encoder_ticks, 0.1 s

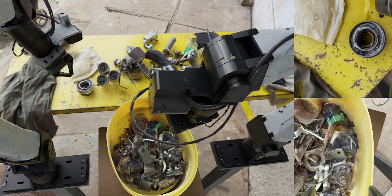R joints 87 76 59 -69 16 72, 58 -59 128, 28 5 -96, 25 -97 2, 43. L joints 0 76 57 -57 13 48, 264 241 122, 23 -23 -95, -76 -65 -3, 72. Camera -174 80 567, 56 -13 -82, -13 -99 6
3042,2916,2722,1258,2232,2869,43,2048,2914,2698,1395,2197,2597,72

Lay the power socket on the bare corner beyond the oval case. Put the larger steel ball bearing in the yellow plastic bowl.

3084,2973,2737,1291,2235,2920,42,2030,2933,2675,1419,2215,2637,72
